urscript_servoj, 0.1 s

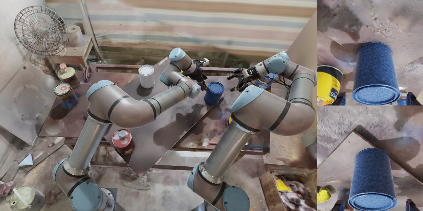R joints 55 -59 72 -74 -55 -133, 643 -404 205, 1 71 -71, -100 1 0, 87. L joints 49 -47 68 -143 -121 40, 643 -272 205, 0 -70 -71, 100 0 0, 87. Camera -122 34 1061, 57 -1 -82, 2 -100 3
servoj([0.9638, -1.0249, 1.2581, -1.2959, -0.9557, -2.3268]) # right
rq_move(1) # right
servoj([0.8498, -0.8219, 1.1816, -2.5002, -2.1197, 0.6933]) # left
rq_move(1) # left

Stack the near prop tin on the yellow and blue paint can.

servoj([0.9778, -1.0200, 1.3046, -1.3531, -0.9489, -2.3120]) # right
servoj([0.8404, -0.7851, 1.1727, -2.5319, -2.1156, 0.6848]) # left
